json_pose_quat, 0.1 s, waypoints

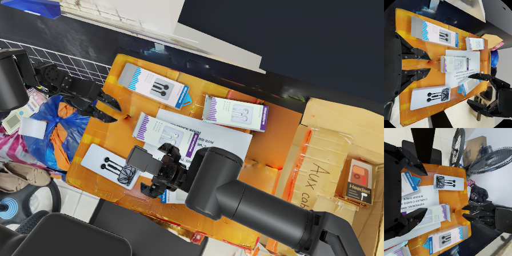R 278 20 85, -1 48 -88, 100 2 -1, 100. L 364 196 69, 5 -57 -82, -100 -9 0, 28. Camera 246 -118 1001, 19 9 -98, 44 -90 0
{"right": {"position": [0.278, 0.020, 0.085], "rotation": [0.178, -0.680, -0.691, -0.171], "gripper": 0.100}, "left": {"position": [0.364, 0.196, 0.069], "rotation": [0.201, 0.706, -0.643, 0.220], "gripper": 0.028}}

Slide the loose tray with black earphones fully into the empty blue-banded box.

{"right": {"position": [0.221, 0.079, 0.077], "rotation": [0.163, -0.685, -0.692, -0.158]}, "left": {"position": [0.364, 0.196, 0.071], "rotation": [0.201, 0.705, -0.644, 0.221]}}
